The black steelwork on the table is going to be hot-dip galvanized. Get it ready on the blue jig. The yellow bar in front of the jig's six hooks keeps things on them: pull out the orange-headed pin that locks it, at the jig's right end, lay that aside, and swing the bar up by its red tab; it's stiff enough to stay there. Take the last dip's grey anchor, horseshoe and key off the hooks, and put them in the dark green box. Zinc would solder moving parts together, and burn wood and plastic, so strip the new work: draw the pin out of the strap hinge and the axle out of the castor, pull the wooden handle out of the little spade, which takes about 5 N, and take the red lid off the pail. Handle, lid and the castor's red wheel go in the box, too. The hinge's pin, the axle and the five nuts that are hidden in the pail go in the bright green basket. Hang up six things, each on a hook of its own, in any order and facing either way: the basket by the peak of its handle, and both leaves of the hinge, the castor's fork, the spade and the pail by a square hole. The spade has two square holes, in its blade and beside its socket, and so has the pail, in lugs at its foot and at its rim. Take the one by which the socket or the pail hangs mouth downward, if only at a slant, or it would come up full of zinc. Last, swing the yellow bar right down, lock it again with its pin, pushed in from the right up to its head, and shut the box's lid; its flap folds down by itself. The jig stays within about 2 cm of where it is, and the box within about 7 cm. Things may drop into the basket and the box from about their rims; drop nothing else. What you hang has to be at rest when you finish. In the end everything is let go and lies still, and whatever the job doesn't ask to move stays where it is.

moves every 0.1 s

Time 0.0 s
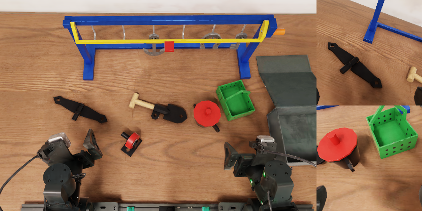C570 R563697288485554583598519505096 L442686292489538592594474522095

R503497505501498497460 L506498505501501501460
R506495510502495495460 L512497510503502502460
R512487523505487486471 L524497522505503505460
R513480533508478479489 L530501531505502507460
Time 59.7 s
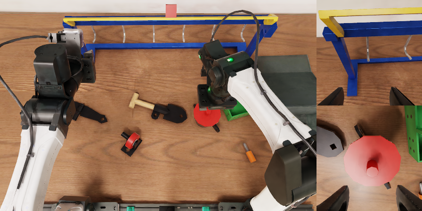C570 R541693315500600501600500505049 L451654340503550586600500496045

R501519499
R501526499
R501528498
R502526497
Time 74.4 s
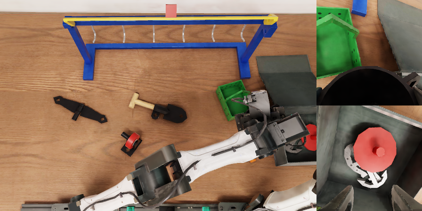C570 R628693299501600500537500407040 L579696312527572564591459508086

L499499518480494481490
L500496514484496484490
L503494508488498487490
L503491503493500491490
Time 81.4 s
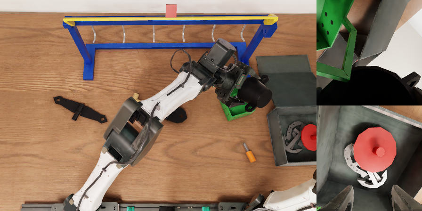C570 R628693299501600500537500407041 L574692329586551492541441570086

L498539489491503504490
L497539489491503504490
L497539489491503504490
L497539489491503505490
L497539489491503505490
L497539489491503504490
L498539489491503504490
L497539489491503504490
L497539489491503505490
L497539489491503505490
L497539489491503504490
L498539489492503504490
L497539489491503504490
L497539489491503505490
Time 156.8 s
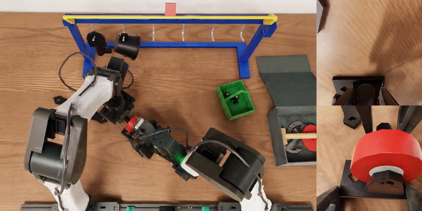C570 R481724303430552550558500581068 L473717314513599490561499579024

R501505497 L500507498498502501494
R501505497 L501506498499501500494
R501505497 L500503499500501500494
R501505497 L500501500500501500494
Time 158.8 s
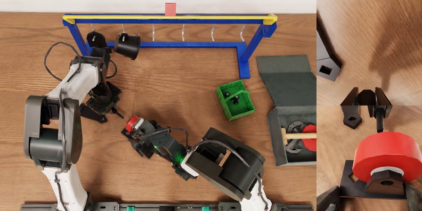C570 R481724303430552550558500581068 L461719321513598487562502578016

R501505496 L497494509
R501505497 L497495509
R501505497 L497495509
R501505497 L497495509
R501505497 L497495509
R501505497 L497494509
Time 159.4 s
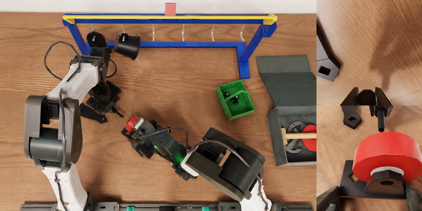C570 R481724303430552550558500581068 L461719322513598488563502578016

R501505497 L497495507
R501505497 L497497504
R501505497 L498498502
R501505497 L498498502
R501505497 L499498502
R501505497 L499498503
R501505497 L499498502
R501505497 L499498502
R501505497 L499498502
R501505497 L499498502
R501505497 L499498502
R501505497 L499498502
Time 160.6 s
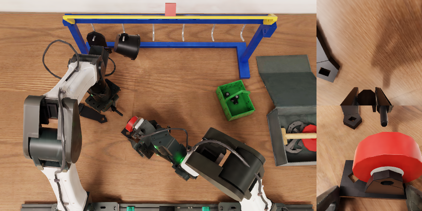C570 R481724303430552550558500581068 L461718323513599489562501578016

R501505497 L499499502
R501505497
R501505497
R501505497
R501505496
R501505497499499499528 L501493500
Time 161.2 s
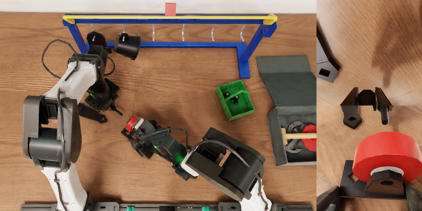C570 R481724303430551550558500581069 L460717323513599489562501579016

R501505497499499499528 L500486500
R501505496499499499524 L491478501
R501505495 L482471502
R506502492 L465471503504500500500
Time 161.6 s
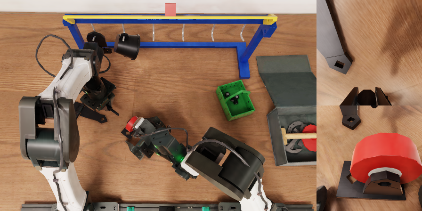C570 R481724304430551550559500581095 L458714322513598485561504579016

R510498488 L453473504505501501500
R522490480 L454476504506503501500
R533481472 L460480503506504502500
R524468482494500491490 L472482502505505502500
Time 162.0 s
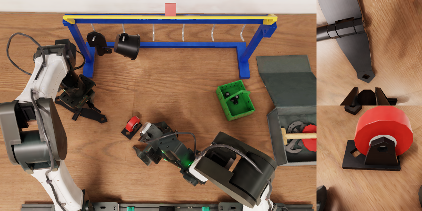C570 R489724298434559547558500581093 L442709322516598486559502581016

R508455496489501486490 L478483502505504502500
R490437512487502483494 L486486502505504503500
R475423526488503484500 L492489502504503503500
R468418532490504486500 L496489501503503503500
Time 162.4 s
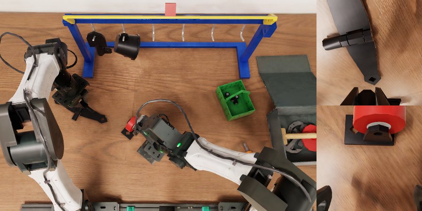C570 R492713296462588528559501580085 L439708323516598487561501579016

R470424532490504486500 L497489501503502503500
R475462526494504492500 L497490502504501503500
R478495523499503498500 L497490502504501503500
R488510513 L497490502503501503500
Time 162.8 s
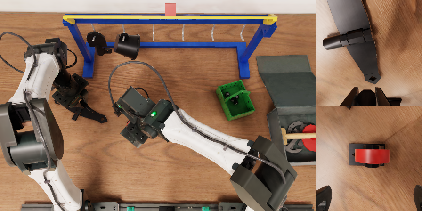C570 R485703303474595519560501580085 L439707323516598486561501579016

R492509509501503501500 L497490501503501503500
R492496508503503503500 L497490502504501503500
R492490509504502504500 L497491501504501503500
R493489508504503504500 L497491501503501503500
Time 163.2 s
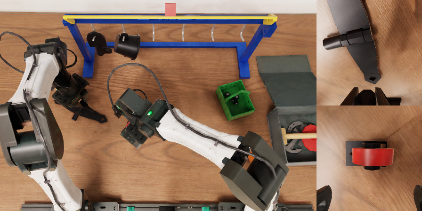C570 R485707303476596517561501580085 L439707323516598486561501579016

R492488508504503504500 L497491501503501503500
R493488508504502504500 L497491501503501503500
R492489508504502504500 L497491501503501503500
R492488508504502504500 L497491501503501503500
R493489508504502504500 L497491501503501503500
R492488508504502504500 L497491501503501503500
R493488508504502504500 L497491501503501503500
R493488508504503504500 L498493501503500502500
R492488508504502504500 L499497500
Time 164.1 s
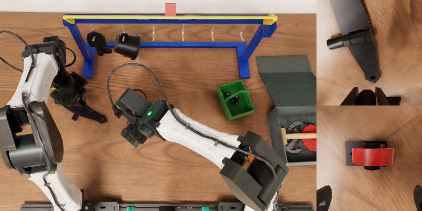C570 R485707303476596517561501580085 L438705323514598489562500579016

R492488508504502504500
R492488508504502504500
R493488508504502504500
R492488508504502504500
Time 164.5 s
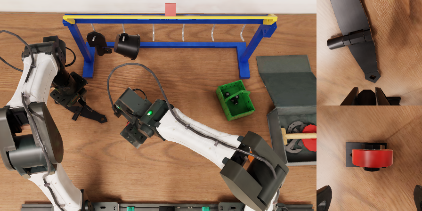C570 R485707303476595518561501580085 L438705323514598489562500579016

R494490507504502504500
R494490507503502504500 L500502498
R496491505503502503500 L501502498
R496491505503502503500 L501503498
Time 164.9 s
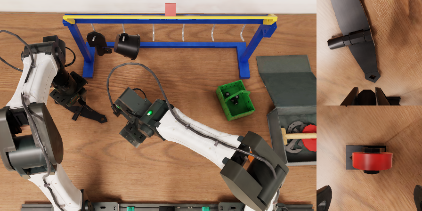C570 R484706304475595519561501580085 L438704323513599490562500579016

R496491505503502503500 L501502498
R496491505502502503500 L501502498
R497491504502502503500 L501503498
R497491504502502503500 L501503498
R497492504502502503500 L501502498
R497491504502502503500 L501502498
R497491504502502503500 L501502498
R496491504502502503500 L501502498
R497491504502502503500 L501502498
R497492504502502503500 L501502498
R497491504502502503500 L501503498
R497492504502502502500 L501502499
R497492504502502503500
R497491505502502503500
R497492504502502503500
R493497505502502502500
R489502505502502502500
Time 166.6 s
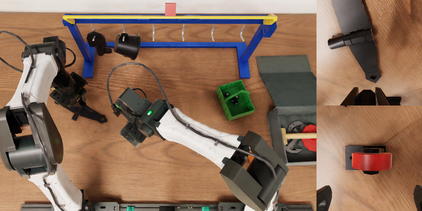C570 R484707304475595519561501579085 L438705323513599489562500579016

R488505506502502502500
R488505506502502502500
R490499505503502503500
R491494504503502503500
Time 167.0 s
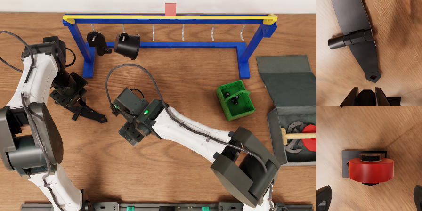C570 R483711306475595519562501579085 L438705323513599489562500579016

R493492503503501503500
R494492503502501503500
R494492502502501503500
R494492502502501503500
R494492502502501503500
R494492502502501502500
R493492502502501503500
R494492502502501502500
R495493502502501502500
R495493502502501502500
R495494502
R495493502
R495493502
R495493501
R496494501
R496494501
R496494501
R496494501
R496494501
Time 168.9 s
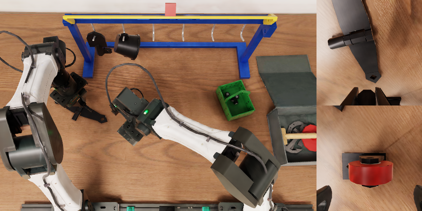C570 R482710306475595520562501578085 L438705323513599489562500579016

R496494501
R496494501
R496495500
R496495500
R497495500
R497495500
R497495500
R496495499
R497495499
R497495500
R497496500
R497495500
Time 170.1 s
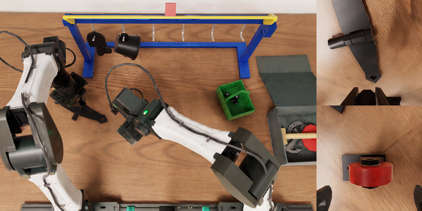C570 R482710306475595520563500578085 L438705323513599489562500579016

R496501501 L500500500500500500490
R494506503
R493515504
R493526504
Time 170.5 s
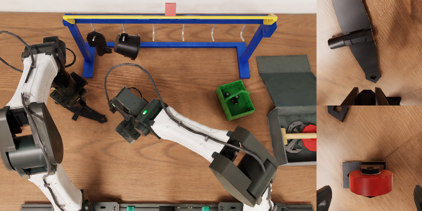C570 R479711308472593522563500578085 L438705323513599489562500579015

R496527502
R498522501
R499512500
R499507499
